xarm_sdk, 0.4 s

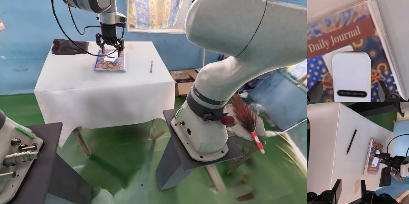R 530 -454 253, -13 73 -67, -12 66 74, 35. L 504 -11 36, 0 0 -100, -43 -90 -1, 87. Camera -244 -28 445, 64 -25 -73, -24 -96 12
right.set_servo_cartesian([530.3, -453.5, 252.8, 132.3, -0.1, -169.8])
right.set_gripper_position(334)
left.set_servo_cartesian([504.2, -11.0, 35.9, -179.7, -0.2, -25.4])
left.set_gripper_position(840)

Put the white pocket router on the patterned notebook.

right.set_servo_cartesian([530.4, -453.4, 252.9, 132.3, -0.1, -169.7])
right.set_gripper_position(337)
left.set_servo_cartesian([501.7, -11.0, 134.3, -179.8, -0.1, -25.5])
left.set_gripper_position(850)
